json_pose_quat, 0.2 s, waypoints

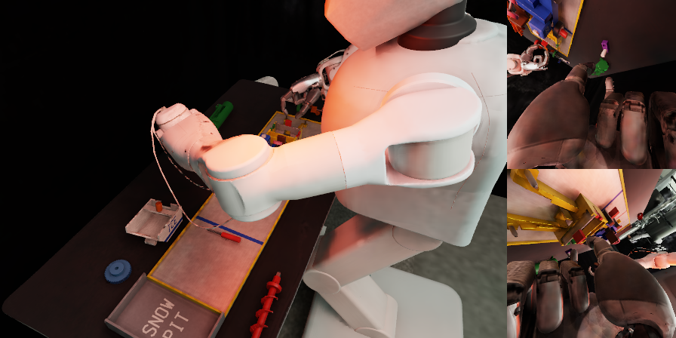R 337 -310 85, 10 62 -78, -99 14 -1, 28, tips -53 -75 197, -50 -112 198, -28 -77 96, -8 -81 90, 9 -89 81. L 558 -25 144, -11 -48 -87, 97 -23 1, 31, tips -54 73 195, -52 113 196, -29 79 95, -10 81 92, 9 87 82. Camera 94 682 765, 27 -68 -68, -93 -36 0
{"right": {"position": [0.337, -0.310, 0.085], "rotation": [0.255, -0.618, 0.712, 0.214], "gripper": 0.028, "thumb": [-0.053, -0.075, 0.197], "index": [-0.050, -0.112, 0.198], "middle": [-0.028, -0.077, 0.096], "ring": [-0.008, -0.081, 0.090], "little": [0.009, -0.089, 0.081]}, "left": {"position": [0.558, -0.025, 0.144], "rotation": [0.159, 0.760, 0.599, -0.197], "gripper": 0.031, "thumb": [-0.054, 0.073, 0.195], "index": [-0.052, 0.113, 0.196], "middle": [-0.029, 0.079, 0.095], "ring": [-0.010, 0.081, 0.092], "little": [0.009, 0.087, 0.082]}}

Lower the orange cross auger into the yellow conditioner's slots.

{"right": {"position": [0.340, -0.335, 0.081], "rotation": [0.224, -0.646, 0.707, 0.182], "gripper": 0.026}, "left": {"position": [0.559, -0.025, 0.144], "rotation": [0.159, 0.759, 0.600, -0.197], "gripper": 0.034, "index": [-0.052, 0.112, 0.195], "little": [0.009, 0.088, 0.082]}}
